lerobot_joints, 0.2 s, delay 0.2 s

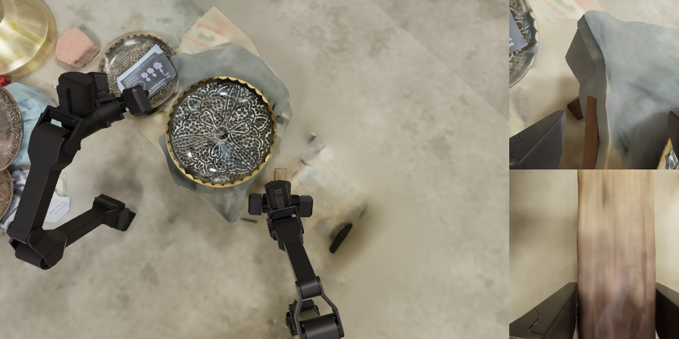R joints 40 94 45 -13 7 13, 284 -98 33, 43 20 -88, 42 -91 0, 32. L joints 6 62 78 -56 8 -35, 299 316 332, 77 -7 -63, 36 -78 52, 52. Camera 113 -98 1113, 19 10 -98, 46 -89 0
{"right_j1.pos": 40.3, "right_j2.pos": 93.6, "right_j3.pos": 44.8, "right_j4.pos": -13.5, "right_j5.pos": 7.5, "right_j6.pos": 13.5, "right_grip.pos": 38, "left_j1.pos": 6.0, "left_j2.pos": 61.9, "left_j3.pos": 77.8, "left_j4.pos": -55.7, "left_j5.pos": 8.4, "left_j6.pos": -34.9, "left_grip.pos": 60}

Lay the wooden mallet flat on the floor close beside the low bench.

{"right_j1.pos": 40.3, "right_j2.pos": 94.7, "right_j3.pos": 44.0, "right_j4.pos": -11.7, "right_j5.pos": 7.6, "right_j6.pos": 13.4, "right_grip.pos": 0, "left_j1.pos": 6.0, "left_j2.pos": 61.9, "left_j3.pos": 77.8, "left_j4.pos": -55.7, "left_j5.pos": 8.4, "left_j6.pos": -34.9, "left_grip.pos": 62}
